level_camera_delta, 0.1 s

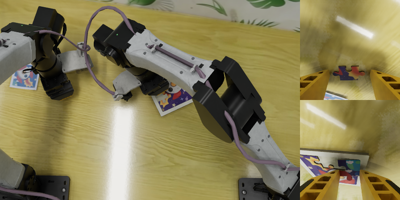R 2 835 288, 31 95 2, -42 12 90, 29. L -259 844 295, 0 100 -1, 40 -1 -92, 64. Camera 857, -2 96 27, 100 2 0

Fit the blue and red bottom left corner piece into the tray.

R495500503500500500493 L500500500500500500501
